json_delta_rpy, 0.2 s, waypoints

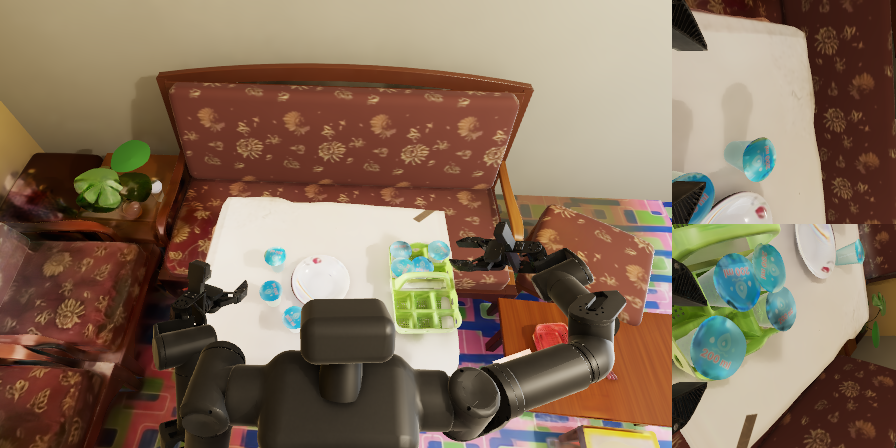R 510 -350 110, 34 74 -58, 91 -42 0, 69. L 375 328 150, 78 -23 -58, -26 -96 3, 108. Camera -140 2 1232, 55 2 -84, 4 -100 0

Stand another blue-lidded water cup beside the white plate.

{"right": {"position": {"x": 5.2, "y": 8.1, "z": -6.0}, "rotation": {"roll": 0.1, "pitch": -0.1, "yaw": -0.2}, "grip": 0.65}}
